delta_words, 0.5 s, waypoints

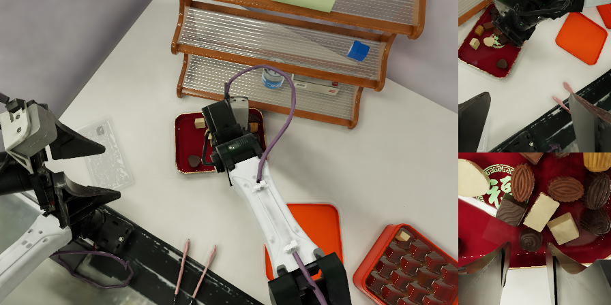R 4 726 196, -1 91 41, 100 1 0, 37. L -193 442 96, 84 44 32, 46 -24 -86, 86. Camera 761, 0 96 27, 100 0 0

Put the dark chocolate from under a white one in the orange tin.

R down 10 away 1 tipnear 1 cw 1 open 1 L near 1 tipaway 0
